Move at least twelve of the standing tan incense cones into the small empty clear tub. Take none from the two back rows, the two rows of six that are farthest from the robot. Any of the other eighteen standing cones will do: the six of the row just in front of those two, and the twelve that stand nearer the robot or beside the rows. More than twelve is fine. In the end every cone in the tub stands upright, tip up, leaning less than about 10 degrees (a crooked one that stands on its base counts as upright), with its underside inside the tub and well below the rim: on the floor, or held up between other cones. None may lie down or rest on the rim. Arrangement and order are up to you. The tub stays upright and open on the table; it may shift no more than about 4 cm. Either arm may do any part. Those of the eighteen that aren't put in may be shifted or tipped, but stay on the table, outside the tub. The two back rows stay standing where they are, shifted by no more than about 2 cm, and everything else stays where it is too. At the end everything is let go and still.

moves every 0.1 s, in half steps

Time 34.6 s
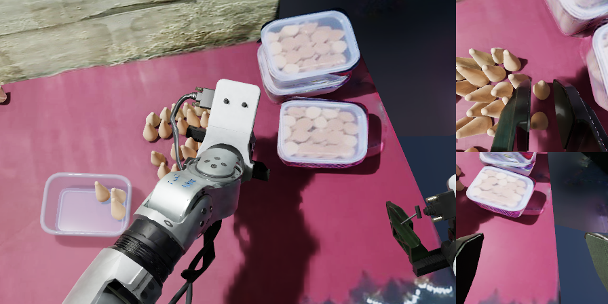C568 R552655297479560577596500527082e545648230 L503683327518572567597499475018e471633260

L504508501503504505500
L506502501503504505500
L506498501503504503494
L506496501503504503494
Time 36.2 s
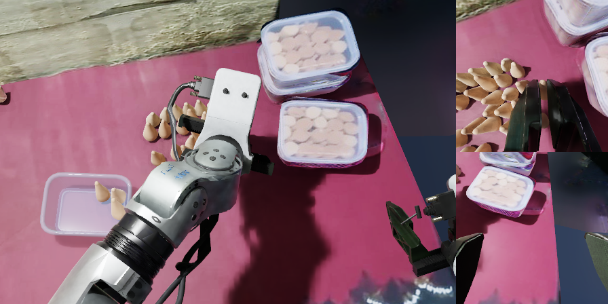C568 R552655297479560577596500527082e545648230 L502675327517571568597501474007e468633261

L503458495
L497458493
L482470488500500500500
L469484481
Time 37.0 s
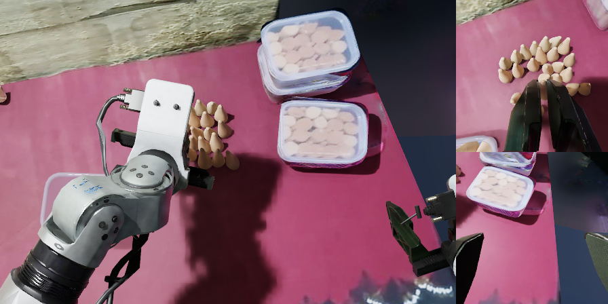C568 R552655297479560577596500527082e545648230 L482670319513572568598503479007e451638254

L400486453503496497500
L399486455503496497500
L407488459503496495500
L408492463503496495500
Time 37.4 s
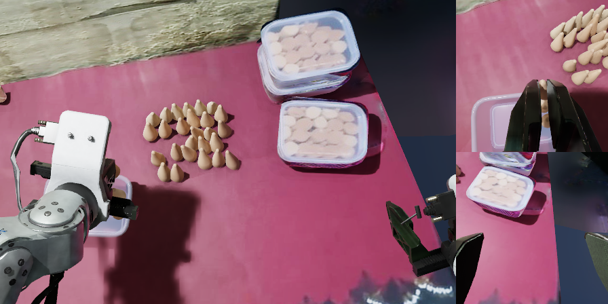C568 R552655297479560577596500527082e545648230 L462670310510573568598503483007e436638243

L430496474503498495500
L450496485
L477496495
L486498499
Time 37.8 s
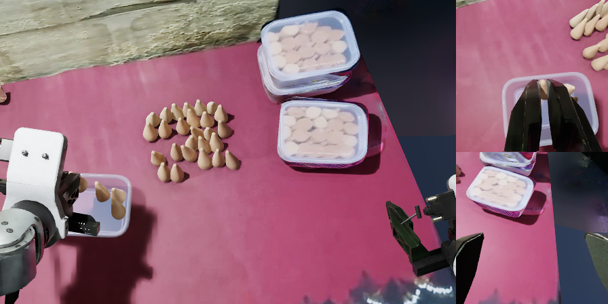C568 R552655297479560577596500527082e545648230 L454669307512572569598500482007e430636237

L493498503
L492500500
L492502500
L492502500
L492502500
L492502500
L492502500
L492502500
L492502500
L494502499
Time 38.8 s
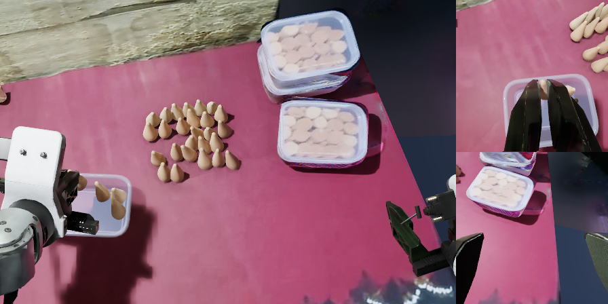C568 R552655297479560577596500527082e545648230 L454669307512571569598500483007e430636237

L496502499
hold
hold
L498516498
L497530495
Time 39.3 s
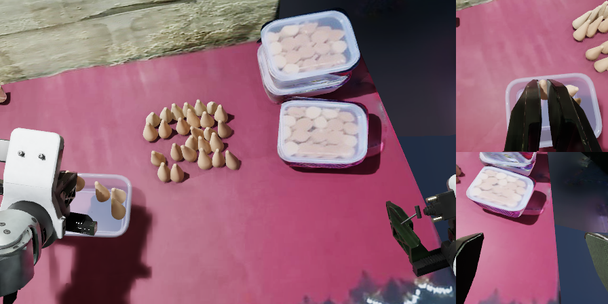C568 R552655297479560577596500527082e545648230 L453670307511571569599501483007e430636236

L499542496
L502546498
L500542500
L498540498
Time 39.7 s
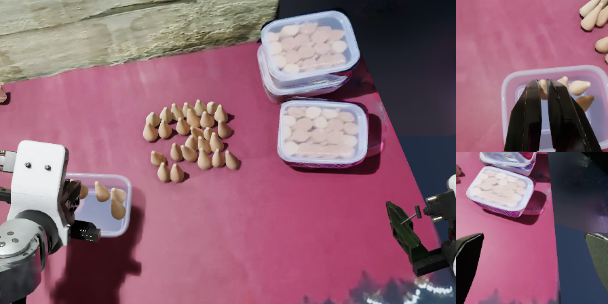C568 R552655297479560577596500527082e545648230 L453677307511571570599501484007e431638235

L500530498
L504524501
L506518501
L506512501
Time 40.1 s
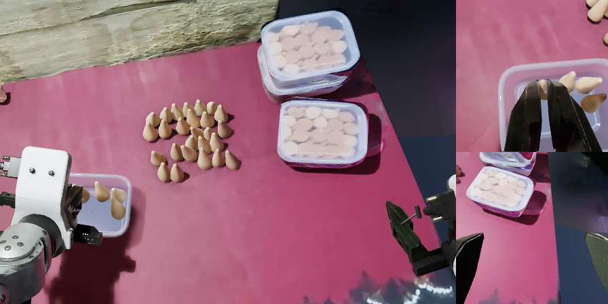C568 R552655297479560577596500527082e545648230 L452681307511571569599501484007e432639235

L506506501
L506504499
L506502499500500500514
L506502499500500500506
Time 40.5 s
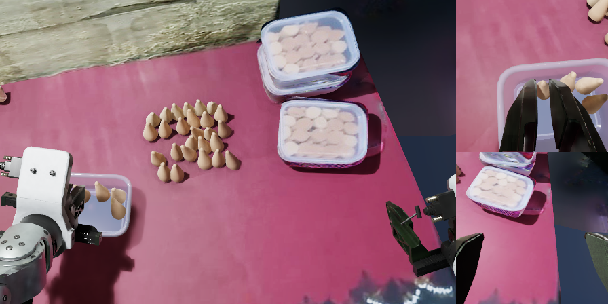C568 R552655297479560577596500527082e545648230 L452681307511571569599501484013e433639235

L506502499
L506502499
L506502499
L506502499
L506502499
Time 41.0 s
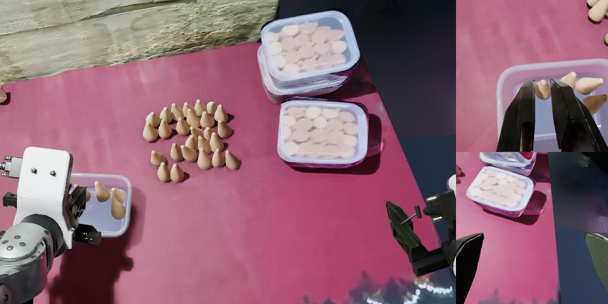C568 R552655297479560577596500527082e545648230 L453682307511571569599501484013e433639235

L509492498498504500500
L509480498
L513466497496510501500
L519456498496512501500
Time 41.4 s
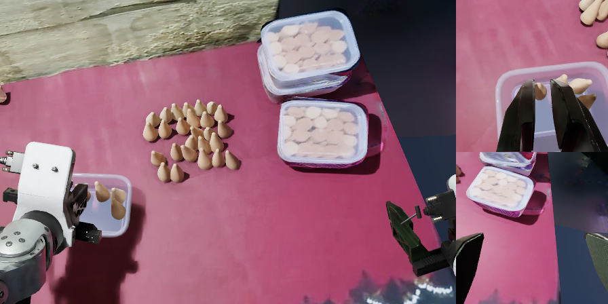C568 R552655297479560577596500527082e545648230 L454678307512572568598502481013e432638236

L530466503493522503500
L540482505489528504500
L546498506485534505500
L545510502482536508500
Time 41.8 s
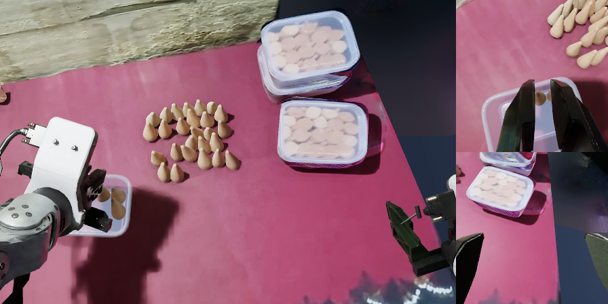C568 R552655297479560577596500527082e545648230 L461672310522575562593502464013e432634243

L542514503481536510500
L542516505481538510500
L544520506481538510500
L542522505481536510500
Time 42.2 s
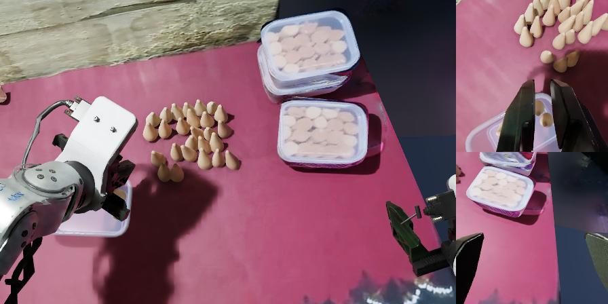C568 R552655297479560577596500527082e545648230 L470673312532581549582502442013e437629253

L538522504483534511500
L534520506485532511500
L525516506490526508500
L518514504492518506500
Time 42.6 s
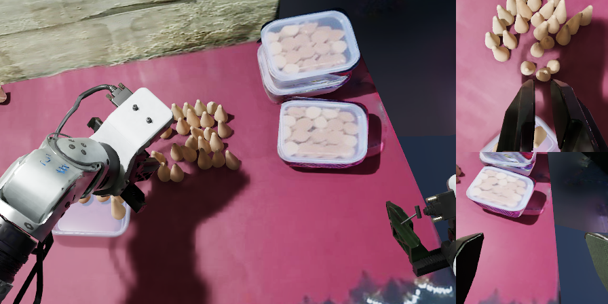C568 R552655297479560577596500527082e545648230 L477676313536586536570501428013e442626259

L506510501495508505500
L503502503
L501498504
L503496505
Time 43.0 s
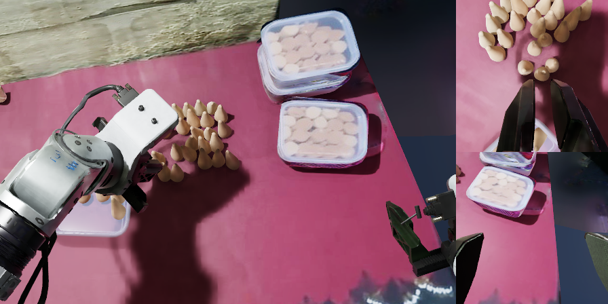C568 R552655297479560577596500527082e545648230 L477677313536587534568500427013e444625260

L503496505
L503494505
L503494505
L503494505
L503494503
L502496502
L502496502
L502496502
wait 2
L502496502
hold
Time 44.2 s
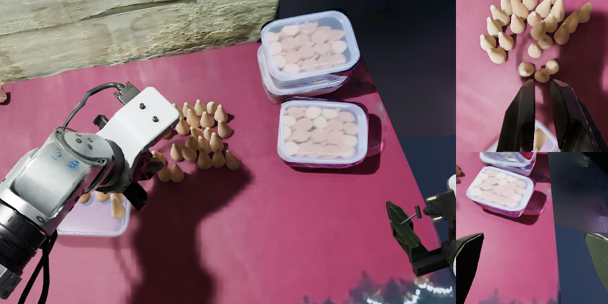C568 R552655297479560577596500527082e545648230 L477677314536587534568501427013e444625260

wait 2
L505510503
L510520508
L510526512
L504526509
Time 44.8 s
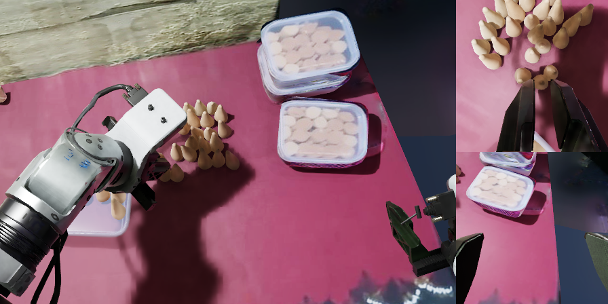C568 R552655297479560577596500527082e545648230 L479680315536587534568500427013e447626261

L499522506
L497518503
L498514500
L498508498
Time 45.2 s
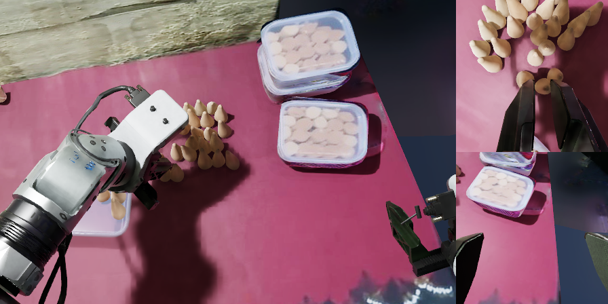C568 R552655297479560577596500527082e545648230 L479682316536587534568501427013e448627261

L498506498500500500495
L498506498500500500495
L498504498500500500494
L498502498500500500495
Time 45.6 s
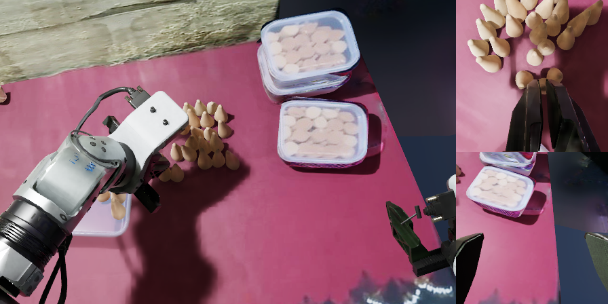C568 R552655297479560577596500527082e545648230 L479682315536587534568501427005e448627261

L498502498500502500495
L498502498500500500495
L498504500500500500495
L496494499500500500504
L496484499
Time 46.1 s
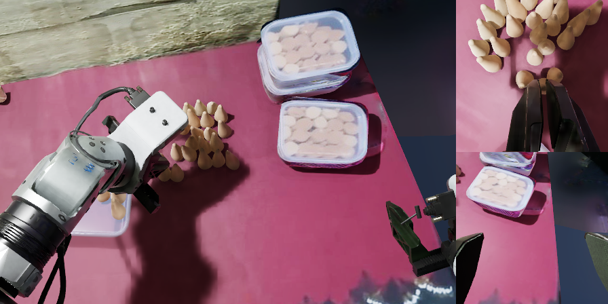C568 R552655297479560577596500527082e545648230 L479682315536587534568501426005e447627261

L498468498
L502456500
L500452498498498498500
L499454496498496498500
